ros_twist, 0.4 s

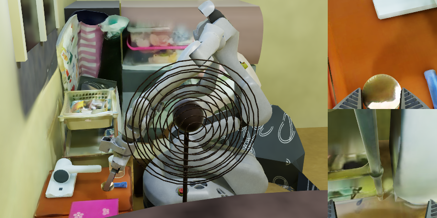R 437 -218 -297, 51 2 -86, 0 -100 -2, 119. L 479 472 -118, 37 -13 -92, -21 -98 5, 50. Base. Camera 308 1912 742, -4 -94 -34, -100 4 0

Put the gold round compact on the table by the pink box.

right_twist: {linear: {x: 0.000, y: 0.000, z: 0.000}, angular: {x: 0.00, y: 0.00, z: 0.00}}
right_gripper: {position: 0.119}
left_twist: {linear: {x: -0.134, y: 0.049, z: -0.099}, angular: {x: -0.02, y: 0.06, z: -0.04}}
left_gripper: {position: 0.042}
cmd_vel: {linear: {x: 0.000, y: 0.000}, angular: {z: 0.007}}
